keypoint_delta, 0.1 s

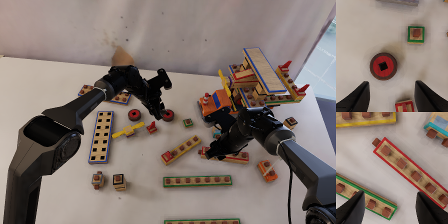R 168 618 328, -10 98 18, 87 0 50, 53. L -27 622 504, 41 88 23, 35 8 -93, 49. Camera 733, 0 79 61, 100 0 0

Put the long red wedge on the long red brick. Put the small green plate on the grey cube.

R542496496497499501507499501 L539518497509496484511501495
